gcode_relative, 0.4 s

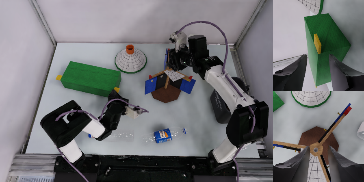R 425 -120 233, 64 52 -57, 63 -78 0, 34. L 327 149 87, 93 -19 -31, -31 3 -95, 37. Camera -180 27 983, 51 2 -86, 2 -100 -1

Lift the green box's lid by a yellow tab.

T1 G91 G1 X0.2 Y-0.9 Z0.4 A0.0 B0.0 C0.0 S34.2
T2 G91 G1 X0.0 Y0.0 Z0.0 A0.0 B0.0 C0.0 S37.4
